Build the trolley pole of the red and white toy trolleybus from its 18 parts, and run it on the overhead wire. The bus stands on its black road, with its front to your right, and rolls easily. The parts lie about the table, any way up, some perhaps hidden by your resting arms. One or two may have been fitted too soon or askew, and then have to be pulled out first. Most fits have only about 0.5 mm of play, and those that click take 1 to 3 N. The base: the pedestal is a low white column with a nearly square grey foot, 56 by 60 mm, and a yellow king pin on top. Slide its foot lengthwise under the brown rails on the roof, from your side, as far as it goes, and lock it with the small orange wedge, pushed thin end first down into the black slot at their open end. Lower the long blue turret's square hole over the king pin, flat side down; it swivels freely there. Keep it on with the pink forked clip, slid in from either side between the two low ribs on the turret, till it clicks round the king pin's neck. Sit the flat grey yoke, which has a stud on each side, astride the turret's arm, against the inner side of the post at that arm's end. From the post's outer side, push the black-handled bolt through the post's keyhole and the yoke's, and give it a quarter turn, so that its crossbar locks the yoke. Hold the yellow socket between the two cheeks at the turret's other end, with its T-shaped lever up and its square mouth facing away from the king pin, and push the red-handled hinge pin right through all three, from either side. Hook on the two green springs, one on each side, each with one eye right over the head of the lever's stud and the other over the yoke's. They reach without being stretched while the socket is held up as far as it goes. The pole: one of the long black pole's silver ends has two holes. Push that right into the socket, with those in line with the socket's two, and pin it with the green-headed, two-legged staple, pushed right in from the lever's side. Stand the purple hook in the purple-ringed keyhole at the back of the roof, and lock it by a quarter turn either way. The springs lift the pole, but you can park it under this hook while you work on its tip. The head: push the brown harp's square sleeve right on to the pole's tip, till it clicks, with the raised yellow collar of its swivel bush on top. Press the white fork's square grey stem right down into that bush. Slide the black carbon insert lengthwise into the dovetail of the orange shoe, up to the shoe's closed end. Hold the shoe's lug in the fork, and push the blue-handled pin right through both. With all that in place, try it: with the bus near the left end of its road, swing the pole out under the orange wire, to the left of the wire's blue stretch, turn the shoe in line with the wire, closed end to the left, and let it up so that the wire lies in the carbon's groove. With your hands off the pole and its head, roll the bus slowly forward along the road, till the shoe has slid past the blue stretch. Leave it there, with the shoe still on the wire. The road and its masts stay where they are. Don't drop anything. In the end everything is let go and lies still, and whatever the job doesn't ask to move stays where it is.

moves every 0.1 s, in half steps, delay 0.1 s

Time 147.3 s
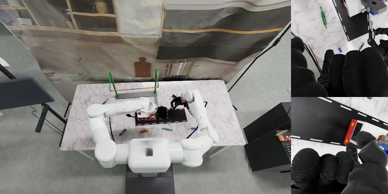C559 R548805411443558442502431428016e596764333 L522787375496595470592515536048e411730359

R490502504
R486504500
R486504500
R487502502e506488506
R492500500e509488505
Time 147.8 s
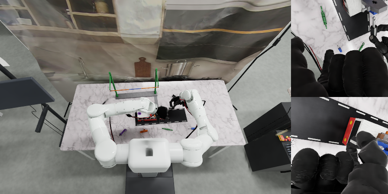C559 R546805411443558442501430429016e595763335 L522787375496595470592515536048e411730359

hold
hold
hold
R496500504497498500490
R490500504493496502490
R486500503496496502490
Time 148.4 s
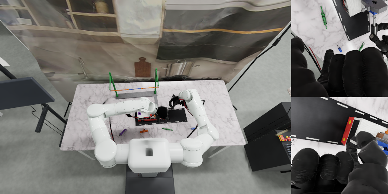C559 R545805412443557440502429430016e596761336 L522787375496595470592515536048e412730359

R487500502
R487502499e506490506
R486500497e507488504
R491500497
R489500500
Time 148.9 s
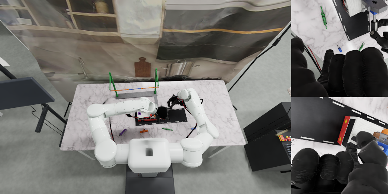C559 R542805412444556439503428431016e595760338 L522787375496595470592515536048e412730359

R492500500
R494500500
R496500499
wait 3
R499500501497498500490
R501500501
